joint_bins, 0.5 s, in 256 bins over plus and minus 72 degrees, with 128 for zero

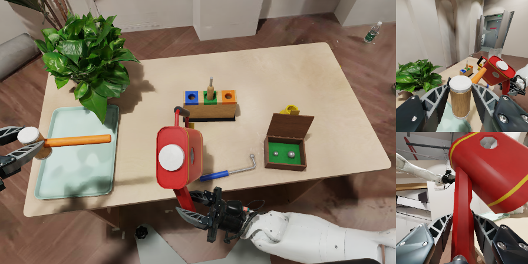R joints -70 -51 6 -88 52 -50 22, 262 87 127, 29 91 31, 95 -24 -21, 33. L joints 45 23 -22 -98 -87 -15 -61, 363 376 348, 59 -74 -32, -78 -63 0, 38. Camera 93 63 817, 48 -4 -88, -8 -100 0

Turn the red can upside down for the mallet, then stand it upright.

120 109 134 157 181 154 182 0 128 128 128 128 128 128 128 0
